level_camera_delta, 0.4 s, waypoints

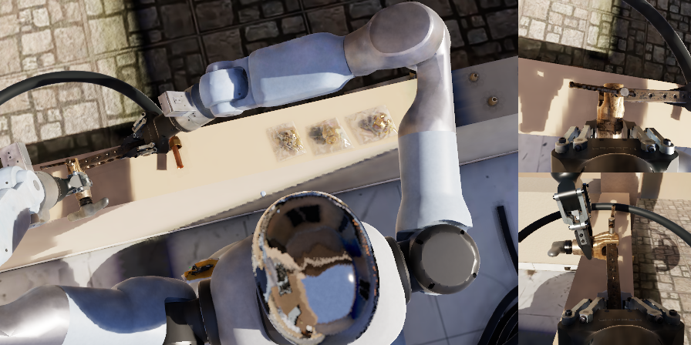R -285 1318 307, -75 60 -27, -33 2 94, 17. L -365 1316 237, 13 96 23, 92 -20 33, 36. Camera 1396, 0 98 20, 100 0 0

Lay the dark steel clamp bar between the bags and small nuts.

R500500500500500500483 L512500504500500500464
